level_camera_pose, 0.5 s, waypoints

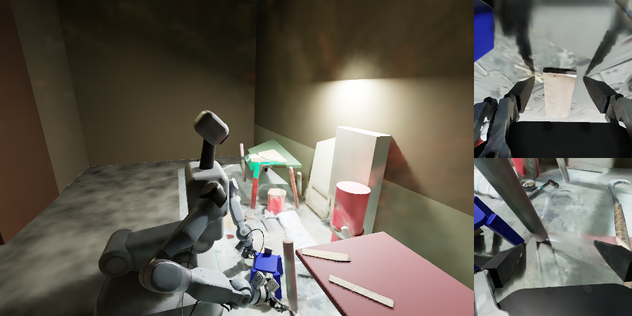R 213 946 808, 69 61 39, 50 0 -87, 101. L 131 1153 1315, 32 91 28, -66 0 75, 72. Camera 1161, 0 29 96, 100 0 0
R553736452569561539550500413101 L533788579532591528434500575072

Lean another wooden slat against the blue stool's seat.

L532787579532591528434500575002
